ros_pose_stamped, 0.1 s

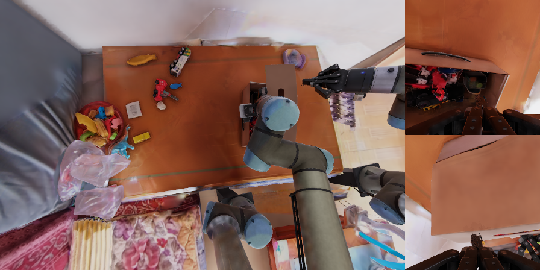R 508 112 322, 40 58 -71, -82 57 0, 0. L 476 263 242, 34 -35 -87, 94 2 35, 0. Camera 323 596 849, 11 -12 -99, -19 -98 10
right_pose: {position: {x: 0.5084, y: 0.1120, z: 0.3220}, orientation: {x: -0.429, y: 0.820, z: 0.176, w: 0.336}}
right_gripper: {position: 0.0000}
left_pose: {position: {x: 0.4761, y: 0.2628, z: 0.2420}, orientation: {x: 0.700, y: 0.668, z: 0.000, w: 0.252}}
left_gripper: {position: 0.0000}

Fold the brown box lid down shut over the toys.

right_pose: {position: {x: 0.5006, y: 0.0993, z: 0.3160}, orientation: {x: -0.428, y: 0.820, z: 0.176, w: 0.337}}
left_pose: {position: {x: 0.4778, y: 0.2723, z: 0.2266}, orientation: {x: 0.701, y: 0.661, z: -0.013, w: 0.266}}
left_gripper: {position: 0.0004}
